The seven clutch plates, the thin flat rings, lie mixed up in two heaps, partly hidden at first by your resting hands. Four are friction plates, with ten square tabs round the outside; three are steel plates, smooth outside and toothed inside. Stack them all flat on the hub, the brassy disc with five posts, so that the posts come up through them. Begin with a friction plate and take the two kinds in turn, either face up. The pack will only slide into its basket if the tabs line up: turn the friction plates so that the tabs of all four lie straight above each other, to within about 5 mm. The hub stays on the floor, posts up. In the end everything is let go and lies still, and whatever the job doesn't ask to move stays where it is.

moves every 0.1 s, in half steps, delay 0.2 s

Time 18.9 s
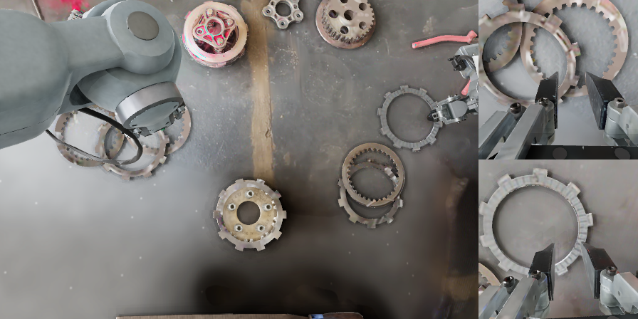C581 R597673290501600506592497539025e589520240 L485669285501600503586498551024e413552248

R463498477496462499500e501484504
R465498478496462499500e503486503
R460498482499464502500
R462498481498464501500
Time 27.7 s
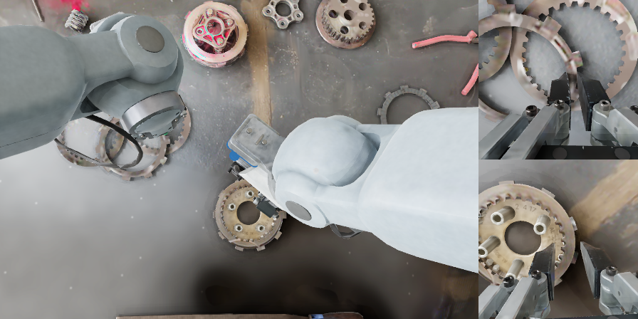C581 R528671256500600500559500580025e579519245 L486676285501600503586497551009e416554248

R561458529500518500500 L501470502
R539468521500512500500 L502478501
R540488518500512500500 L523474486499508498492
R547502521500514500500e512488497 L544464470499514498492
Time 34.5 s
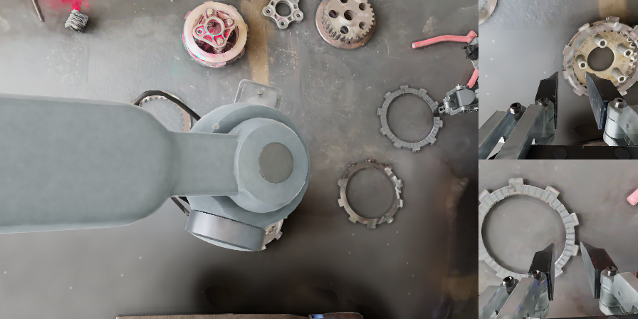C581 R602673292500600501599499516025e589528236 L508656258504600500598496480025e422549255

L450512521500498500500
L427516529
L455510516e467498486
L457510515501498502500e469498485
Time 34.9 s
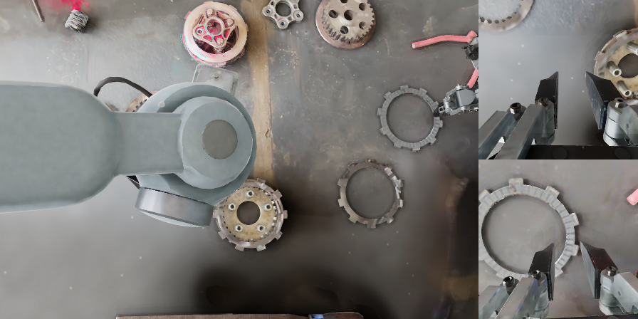C581 R602673292500600501599499516025e589528236 L498658263504600500598496482025e415547254

L449512519500496500500
L428516531
L456510520
L456510520501496502500
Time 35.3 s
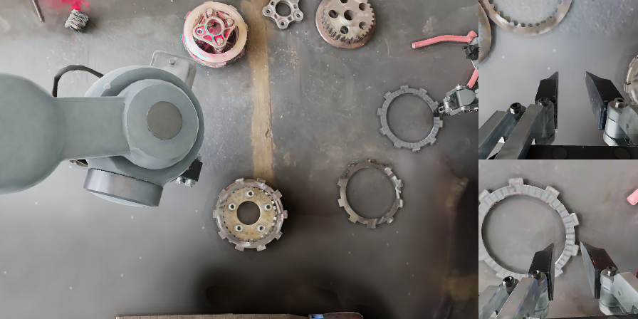C581 R602673292500600501599499516025e589528236 L488660267504600500599496483025e408545251

L448512522
L424518532502496501500
L453512518
L454512514
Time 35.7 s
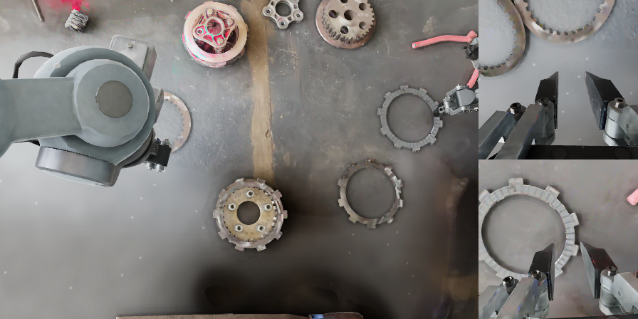C581 R602673292500600501599499516025e589528236 L478662272504600502599496486025e402542250

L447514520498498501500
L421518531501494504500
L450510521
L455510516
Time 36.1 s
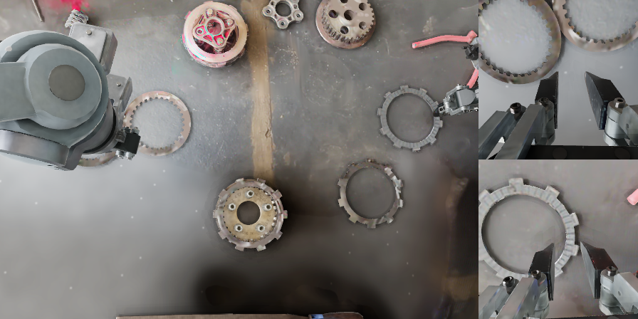C581 R602673292500600501599499516025e589528236 L467665277503600502599497488025e397539248

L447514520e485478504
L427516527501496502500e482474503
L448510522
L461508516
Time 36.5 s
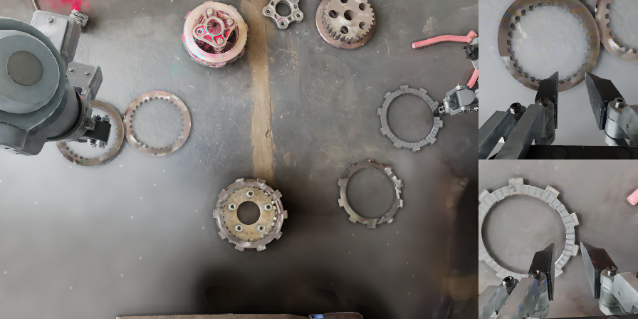C581 R602673292500600501599499516025e589528236 L458667280504600502599496489025e394536247

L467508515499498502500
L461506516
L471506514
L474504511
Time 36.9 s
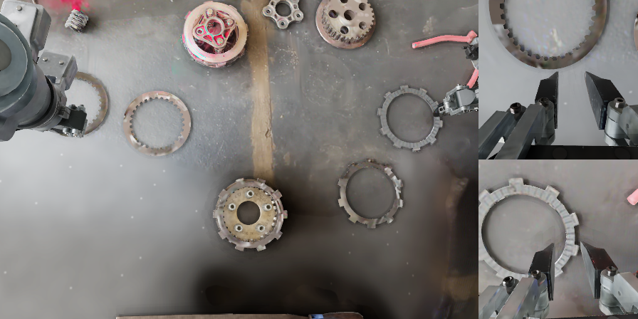C581 R602673292500600501599499516025e589528236 L452669283503600502600497491025e393534247

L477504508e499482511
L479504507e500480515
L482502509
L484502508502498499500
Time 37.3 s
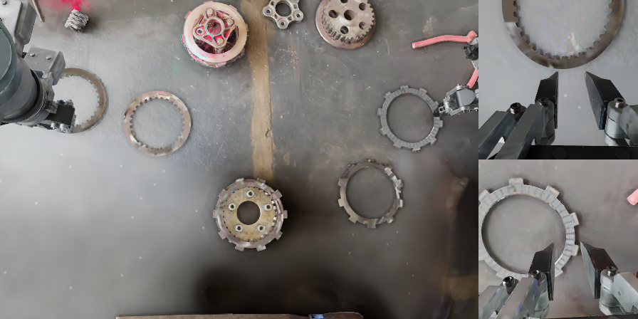C581 R602673292500600501599499516025e589528236 L448670284503600502600497490025e392533248

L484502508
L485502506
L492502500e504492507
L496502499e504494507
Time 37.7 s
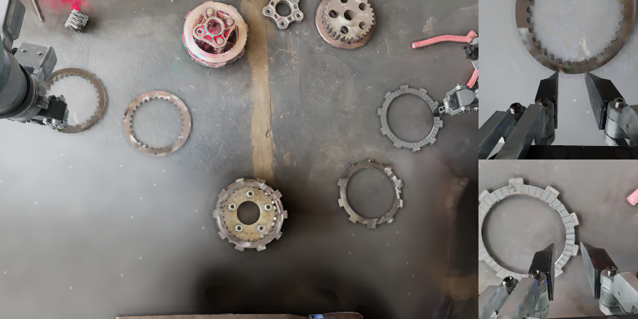C581 R602673292500600501599499516025e589528236 L446670286503600503600497491025e392531249

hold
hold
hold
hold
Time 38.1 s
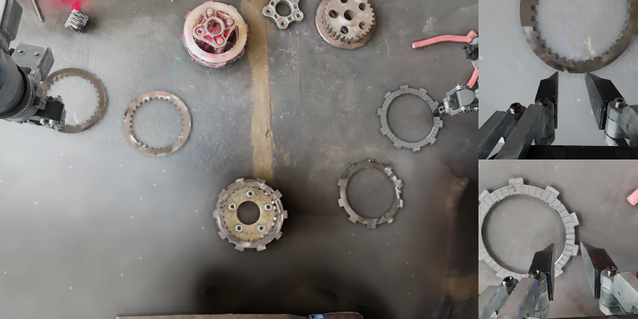C581 R602673292500600501599499516025e589528236 L445670286503600503600497492025e392531249

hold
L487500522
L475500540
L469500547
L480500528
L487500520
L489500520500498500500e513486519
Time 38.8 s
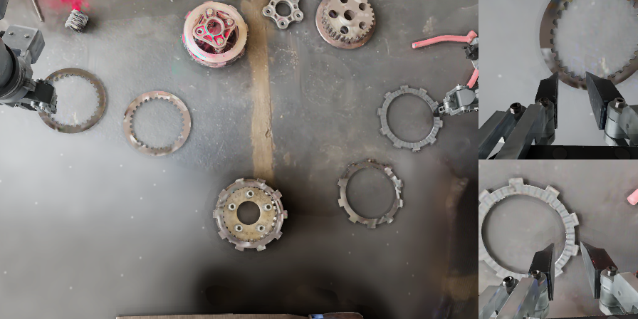C581 R602673292500600501599499516025e589528236 L441670292503600503600497491025e393530251

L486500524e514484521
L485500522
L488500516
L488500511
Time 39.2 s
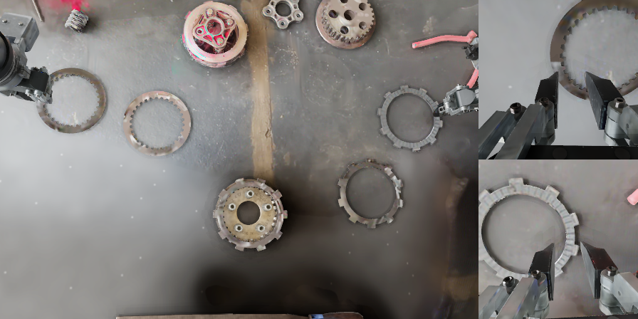C581 R602673292500600501599499516025e589528236 L439670296503600503600497492025e395528253

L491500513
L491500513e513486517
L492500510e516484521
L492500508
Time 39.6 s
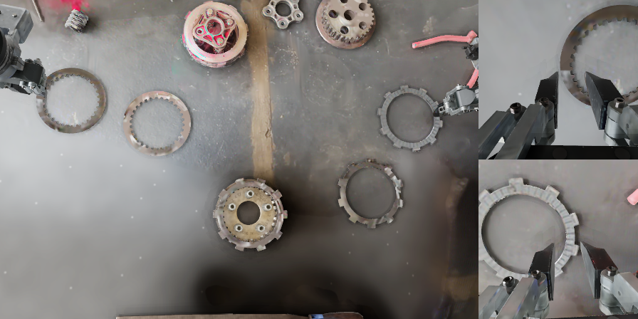C581 R602673292500600501599499516025e589528236 L438671298504600502600497493025e395527254

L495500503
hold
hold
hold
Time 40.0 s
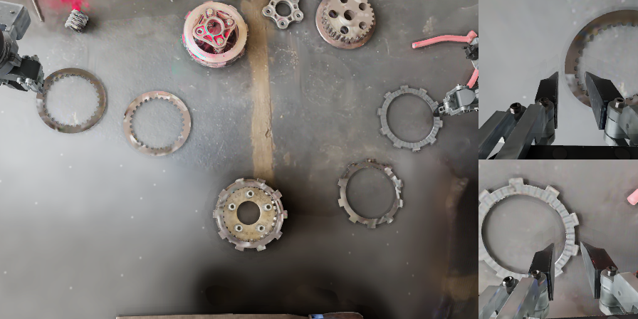C581 R602673292500600501599499516025e589528236 L437670299503600502600497492025e397526256

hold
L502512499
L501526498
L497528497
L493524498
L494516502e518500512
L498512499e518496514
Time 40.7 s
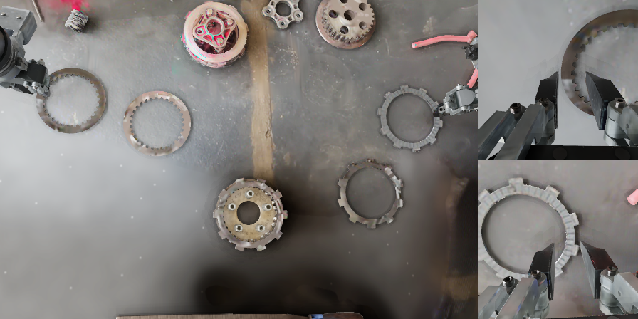C581 R602673292500600501599499516025e589528236 L437675299503600503600497492025e399528257

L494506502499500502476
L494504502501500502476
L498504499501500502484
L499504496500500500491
